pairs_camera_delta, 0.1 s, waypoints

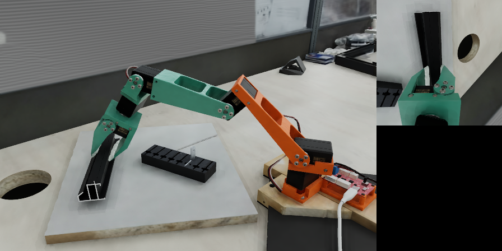R -130 30 508, -48 72 51, -88 -43 -22, 17. Camera 298, -1 -91 -42

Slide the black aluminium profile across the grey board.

position x=+12 y=-14 z=+27 rotation rx=-0.2 ry=+5.7 rz=+1.8 grip=-17
